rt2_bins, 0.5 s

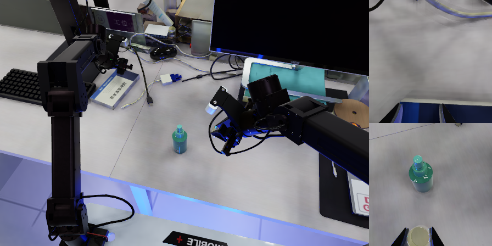R 285 -3 166, 20 67 -71, 96 -30 -1, 20. L 604 404 32, 56 -12 -82, -19 -98 1, 34. Camera -121 0 725, 59 12 -80, 20 -98 0

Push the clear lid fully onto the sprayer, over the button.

0 128 128 128 128 128 128 255 128 128 128 128 128 128 161
